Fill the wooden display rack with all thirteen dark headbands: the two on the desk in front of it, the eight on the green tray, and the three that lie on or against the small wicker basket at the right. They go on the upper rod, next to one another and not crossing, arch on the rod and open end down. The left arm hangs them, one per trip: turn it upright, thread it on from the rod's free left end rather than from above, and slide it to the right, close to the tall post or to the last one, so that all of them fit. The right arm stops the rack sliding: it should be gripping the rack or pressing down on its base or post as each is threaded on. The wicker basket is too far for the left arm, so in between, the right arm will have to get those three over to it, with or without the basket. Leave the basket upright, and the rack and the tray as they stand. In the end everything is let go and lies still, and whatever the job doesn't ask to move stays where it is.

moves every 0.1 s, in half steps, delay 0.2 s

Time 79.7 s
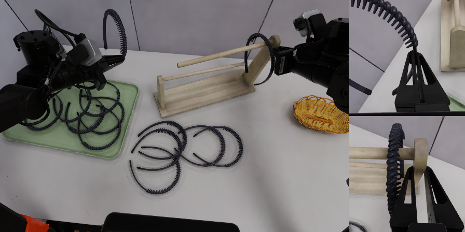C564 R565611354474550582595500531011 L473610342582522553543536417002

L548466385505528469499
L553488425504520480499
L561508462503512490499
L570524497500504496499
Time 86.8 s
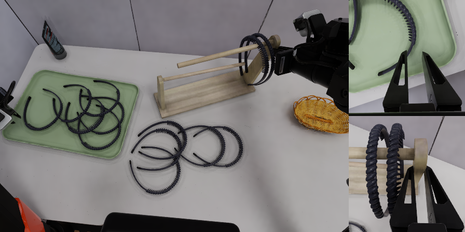C564 R565611354474550582595500531011 L385650321516599503440512421017

hold
L500524500
L502548500500502502500
L508556497
L510548497
L510534499
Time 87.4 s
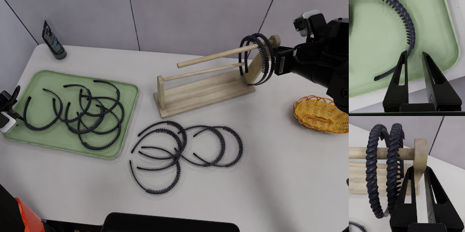C564 R565611354474550582595500531011 L384657321515599503439512421017

L508524499
L506512499
L504504500
L502500500500500500483
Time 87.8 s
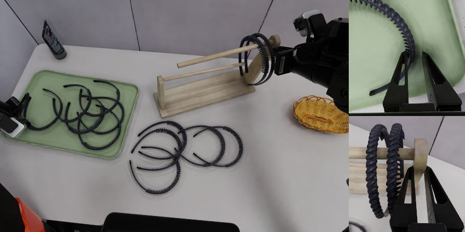C564 R565611354474550582595500531011 L385662321515599503439512422017

L502500500500500500483
L502500500500500500494
hold
hold
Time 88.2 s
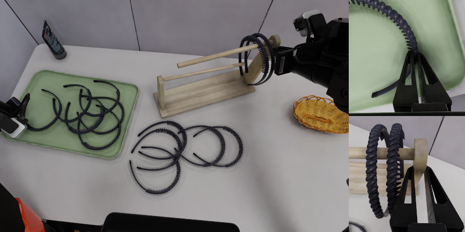C564 R565611354474550582595500531011 L385662321515599503439512422004

hold
L502490500
L502478500
L500454500
L498436504
L497424506
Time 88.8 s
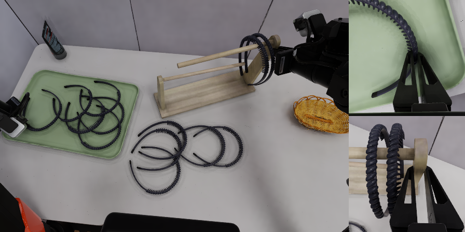C564 R565611354474550582595500531011 L386659321516599502439511422004

L494422505
L494452505
L496482504
hold
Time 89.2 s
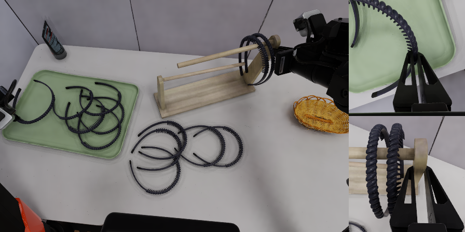C564 R565611354474550582595500531011 L386646322515599504439512422004

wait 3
L506488518506490497497
L515478533512480499497
L536474565524468494497
L556476587533458489497
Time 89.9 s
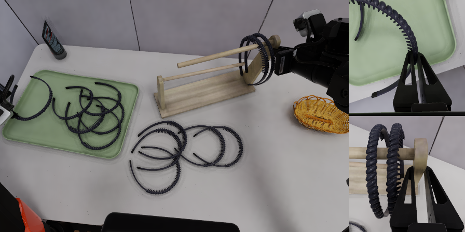C564 R565611354474550582595500531011 L387645324515599506446513417004

L580468599540452478497
L595464598541450468497
L608454586538454458497
L617448573536460452497
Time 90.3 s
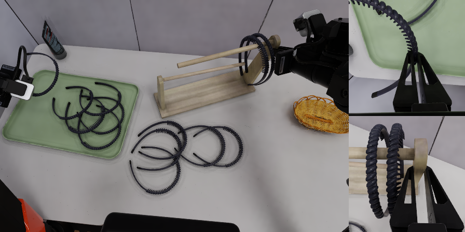C564 R565611354474550582595500531011 L400640343521591536483540410004

L625438553531468443497
L630434536526476437497
L630428514518482434497
L633426500514490430497
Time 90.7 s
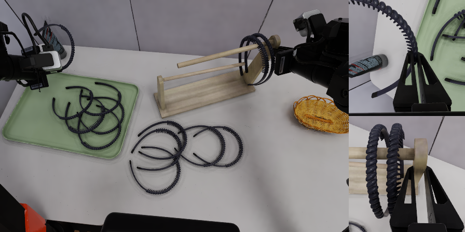C564 R565611354474550582595500531011 L424630356539569561528554421004

L630424476507498429497
L625424458504506431497
L619424439498512432497
L612424425492518434497
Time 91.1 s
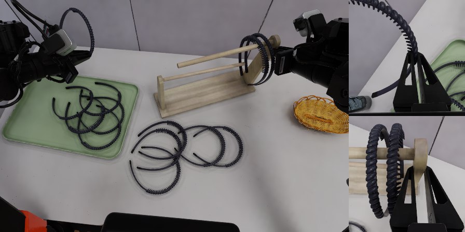C564 R565611354474550582595500531011 L450616355564540566556534425004

L602430408486526439497
L593432399484530441497
L579442394483532449497
L568450391482532457497
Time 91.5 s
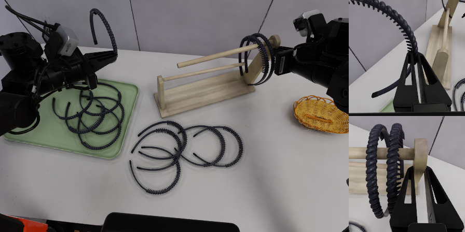C564 R565611354474550582595500531011 L470602339584512552553497415004

L564470414485528467497
L566484434490524477497
L570508475493514489497
L573526507498506498497
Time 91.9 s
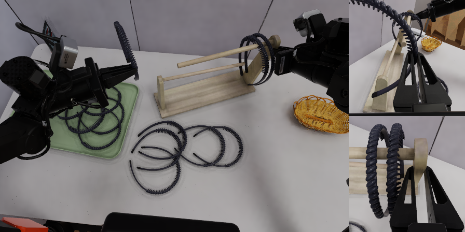C564 R565611354474550582595500531011 L484594322594495534532477408004

L574530521
L574524521
L562538516500502502497
L549554513
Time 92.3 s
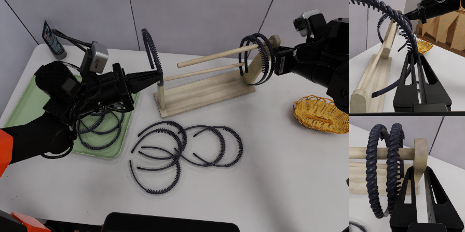C564 R565611354474550582595500531011 L497599324594495533530475408004

L553560511496502500497
L561556508494504501497
L573548505490504501497
L577536507490502499497
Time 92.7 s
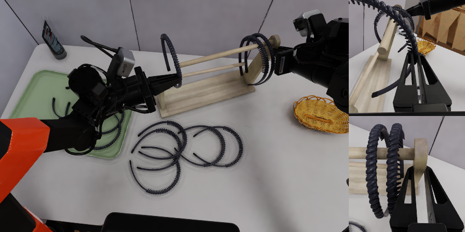C564 R565611354474550582595500531011 L507608326595495532529474408004

L595522509488504497497
L610516518486504499497
L623510527492504501497
L625508530496504500497
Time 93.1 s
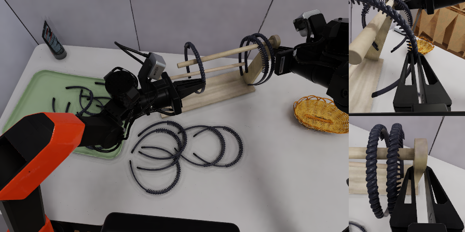C564 R565611354474550582595500531011 L524612328595496531528466410004

L618508533
L611512532496502500497
L587514526
L566514518
